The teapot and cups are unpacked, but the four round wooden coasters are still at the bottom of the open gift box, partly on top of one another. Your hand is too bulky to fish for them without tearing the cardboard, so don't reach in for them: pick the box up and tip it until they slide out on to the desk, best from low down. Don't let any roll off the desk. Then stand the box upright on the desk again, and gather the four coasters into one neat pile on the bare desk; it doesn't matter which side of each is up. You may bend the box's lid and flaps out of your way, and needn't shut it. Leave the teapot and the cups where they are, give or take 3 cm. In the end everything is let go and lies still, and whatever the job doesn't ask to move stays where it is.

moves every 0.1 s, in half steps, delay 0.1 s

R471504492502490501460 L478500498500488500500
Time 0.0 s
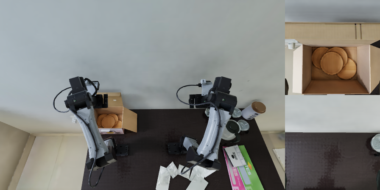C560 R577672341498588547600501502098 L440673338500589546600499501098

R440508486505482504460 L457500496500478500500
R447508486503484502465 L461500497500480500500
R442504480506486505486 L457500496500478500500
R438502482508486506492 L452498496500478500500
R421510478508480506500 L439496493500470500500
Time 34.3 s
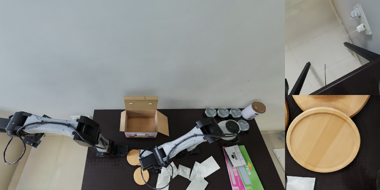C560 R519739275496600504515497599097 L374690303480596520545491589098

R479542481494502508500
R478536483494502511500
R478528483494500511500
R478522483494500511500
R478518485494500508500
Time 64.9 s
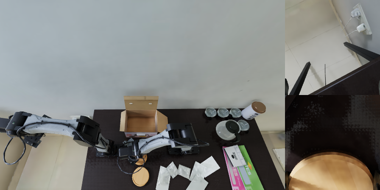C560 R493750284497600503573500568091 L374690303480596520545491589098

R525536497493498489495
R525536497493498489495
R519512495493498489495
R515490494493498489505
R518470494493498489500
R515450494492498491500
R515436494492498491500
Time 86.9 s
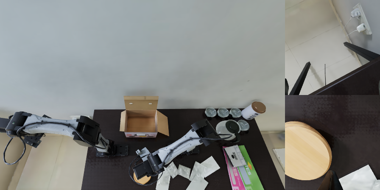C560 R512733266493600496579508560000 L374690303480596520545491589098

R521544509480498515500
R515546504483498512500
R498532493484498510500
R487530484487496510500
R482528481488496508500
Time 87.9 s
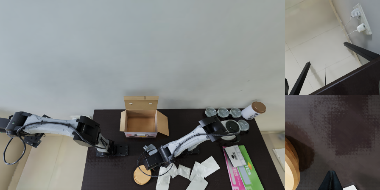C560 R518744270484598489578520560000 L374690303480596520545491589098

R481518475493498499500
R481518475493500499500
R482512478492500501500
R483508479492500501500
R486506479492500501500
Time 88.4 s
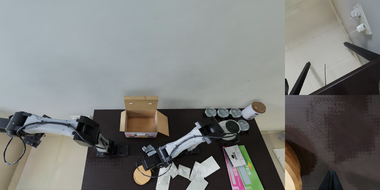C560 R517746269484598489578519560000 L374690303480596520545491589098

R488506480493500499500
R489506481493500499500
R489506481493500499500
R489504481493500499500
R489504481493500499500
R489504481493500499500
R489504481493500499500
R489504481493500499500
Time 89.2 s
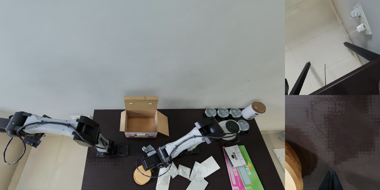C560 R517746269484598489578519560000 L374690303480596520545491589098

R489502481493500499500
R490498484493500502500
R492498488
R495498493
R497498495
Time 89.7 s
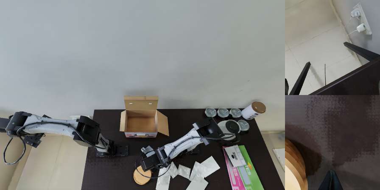C560 R515747268484598487577520560000 L374690303480596520545491589098

R498500496
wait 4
R495502493
R490502490
R486504486
R480502484
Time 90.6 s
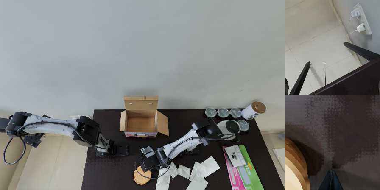C560 R515747267484598487578521560000 L374690303480596520545491589098

R480500484
R480498484
R481498485
R482498488
R485498490
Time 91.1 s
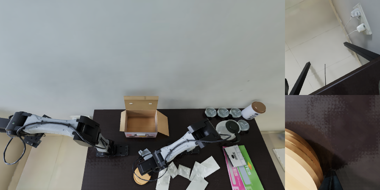C560 R512748264484598486577521560000 L374690303480596520545491589098

R485498490
R486498492
R486500492
R491500493
R494498495
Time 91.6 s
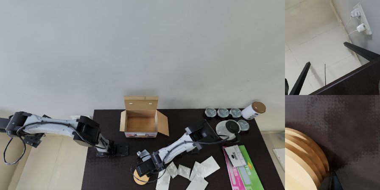C560 R510748262484598486578521560000 L374690303480596520545491589098

R495498496
R494498498
R494498498
R494498498
R494498498
R494498498
R496498499
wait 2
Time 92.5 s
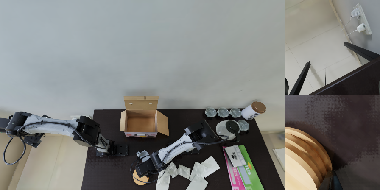C560 R509748262484598486578521560000 L374690303480596520545491589098

hold
R505494504
R511490509
R517470514502498497500
R520448516504498495500
R524414519513492487540
R529394521520486478540
R537384527526484470540
R552388534533480462540
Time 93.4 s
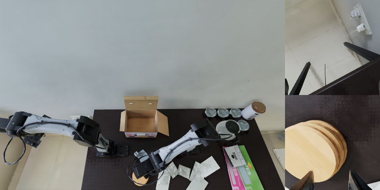C560 R505733260483598486576522561042 L374690303480596520545491589098

R562410541533484462540
R565430544531486464533
R565466547526490470517
R556488542523492475507
R548504536519494479500
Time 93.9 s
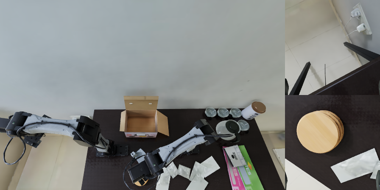C560 R507715260493599492574511566097 L374690303480596520545491589098

R538506530517494485500
R530504526514494488500
R526504525514494488500
R526504525514494488500
R526504525513494490500
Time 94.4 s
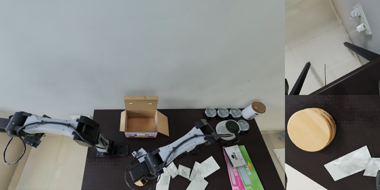C560 R509715261496600494574507567097 L374690303480596520545491589098

R524504524513494490500
R524502524513496490500
R524502524513496490500
R524502524513496490500
R524502524513496490500
R523502523512496492500
R519502521512496492500
R516502515508496493500
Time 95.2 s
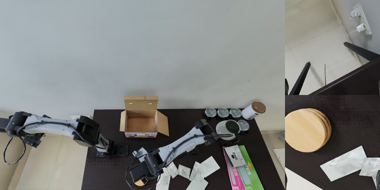C560 R510715262498600497574503567097 L374690303480596520545491589098

R513502513507496495500
R511502511505496497500
R511502509505498497500
R511502509505498497500
R511502509504498495500
R511502509504498495500
R511502509504498495500
R511502509504498495500
R511502509504498495500
R511502509504498495500
R511502509
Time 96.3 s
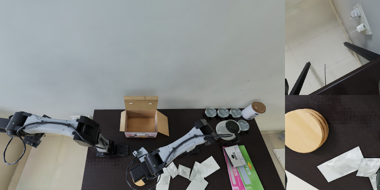C560 R511715263499600498573502568097 L374690303480596520545491589098

R507502508
R505502507
R503502505
R503502505
R503502505
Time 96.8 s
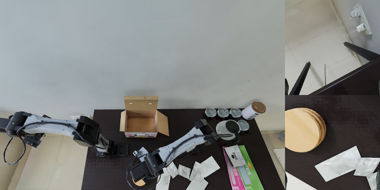C560 R512715263500600499572500569097 L374690303480596520545491589098

R503502505
R503502505
R502502504
R502502504
R502502504
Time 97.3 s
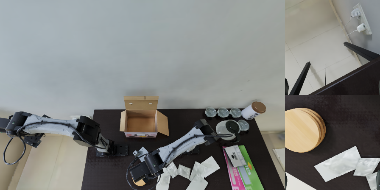C560 R512715264501600499572500569097 L374690303480596520545491589098

R502502504
R503502502
hold
hold
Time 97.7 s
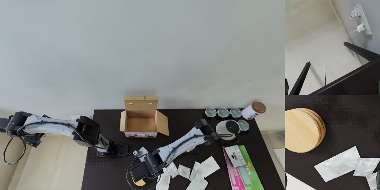C560 R512715264501600499572500569097 L374690303480596520545491589098

done
